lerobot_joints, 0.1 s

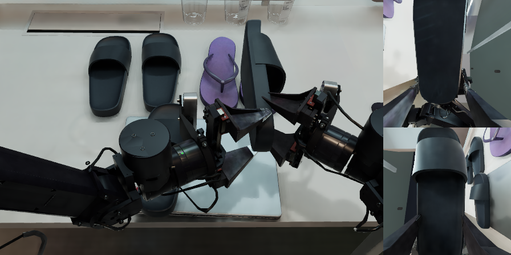R joints 18 59 17 41 -35 88, 270 -104 216, 59 81 -2, -2 -1 -100, 71. L joints -60 89 36 54 4 -87, 227 -92 218, 45 -89 -1, 0 -1 100, 88. Camera -119 12 674, 62 -1 -79, 0 -100 1
{"right_j1.pos": 18.0, "right_j2.pos": 58.6, "right_j3.pos": 17.5, "right_j4.pos": 41.0, "right_j5.pos": -34.5, "right_j6.pos": 88.1, "right_grip.pos": 81, "left_j1.pos": -59.7, "left_j2.pos": 89.4, "left_j3.pos": 36.3, "left_j4.pos": 53.9, "left_j5.pos": 4.2, "left_j6.pos": -87.4, "left_grip.pos": 100}

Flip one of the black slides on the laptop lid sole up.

{"right_j1.pos": 18.0, "right_j2.pos": 58.6, "right_j3.pos": 17.5, "right_j4.pos": 41.0, "right_j5.pos": -34.5, "right_j6.pos": 88.1, "right_grip.pos": 35, "left_j1.pos": -60.0, "left_j2.pos": 91.0, "left_j3.pos": 37.9, "left_j4.pos": 53.8, "left_j5.pos": 3.3, "left_j6.pos": -87.0, "left_grip.pos": 96}
